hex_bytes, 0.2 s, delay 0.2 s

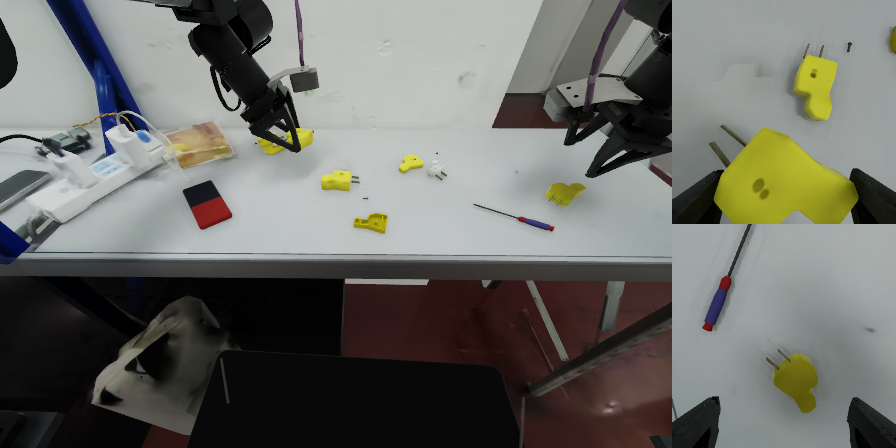R 364 230 358, -12 98 13, 6 -12 99, 66. L -79 251 455, 55 83 -8, 8 -15 -99, 65. Camera 338, -1 72 69, 100 2 0

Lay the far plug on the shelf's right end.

94A79E7A670999181E2EE8B88BB7FA7178F46C4652
